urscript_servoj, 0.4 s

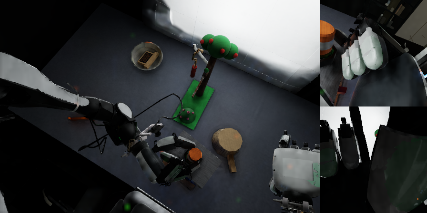R joints -45 -35 28 -141 -59 58, 408 -222 198, 42 22 -88, -84 -28 -47, 90, tips 30 129 74, 31 13 82, 22 75 8, 38 73 -4, 53 71 -16. L joints 48 -70 63 74 -69 131, 304 -19 168, 60 -73 -32, -77 -64 2, 33, tips 27 -102 79, 26 -43 81, 19 -74 16, 36 -73 4, 52 -73 -8. Camera 186 16 740, 32 19 -93, 51 -86 0
servoj([-0.7866, -0.6058, 0.4809, -2.4674, -1.0370, 1.0075]) # right
rq_move(14) # right
set_thumb([0.030, 0.129, 0.074]) # right
set_index([0.031, 0.013, 0.082]) # right
set_middle([0.022, 0.075, 0.008]) # right
set_ring([0.038, 0.073, -0.004]) # right
set_little([0.053, 0.071, -0.016]) # right
servoj([0.8307, -1.2153, 1.0968, 1.2919, -1.2046, 2.2868]) # left
rq_move(166) # left
set_thumb([0.027, -0.102, 0.079]) # left
set_index([0.026, -0.043, 0.081]) # left
set_middle([0.019, -0.074, 0.016]) # left
set_ring([0.036, -0.073, 0.004]) # left
set_little([0.052, -0.073, -0.008]) # left

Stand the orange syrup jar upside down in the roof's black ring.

rq_move(0) # right
set_index([0.031, 0.014, 0.082]) # right
servoj([0.8408, -1.2300, 1.1079, 1.2882, -1.2015, 2.2938]) # left
rq_move(202) # left
